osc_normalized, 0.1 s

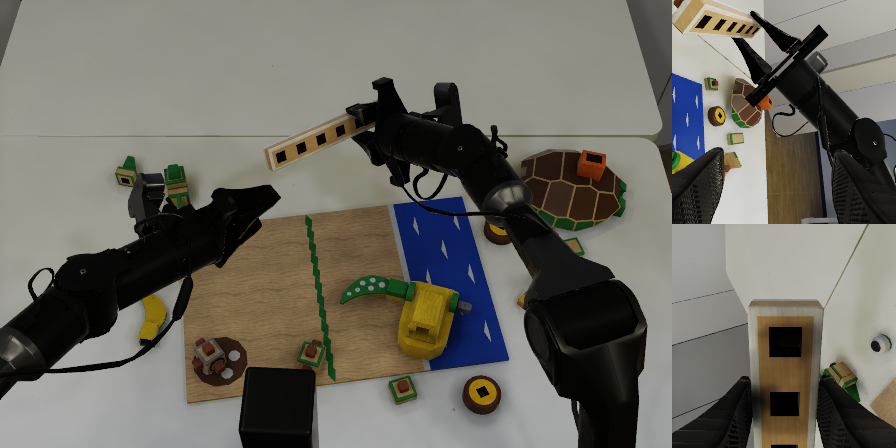R 523 -22 244, 64 61 -47, -44 -21 -88, 31. L 308 88 328, 69 -68 -24, -6 -38 92, 55. Camera -239 -34 1082, 58 3 -82, 6 -100 0

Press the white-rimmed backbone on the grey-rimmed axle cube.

[-0.020, 0.063, -0.023, 0.029, 0.022, 0.038, 1.00, 0.001, 0.057, -0.018, -0.010, 0.037, 0.022, -0.11]
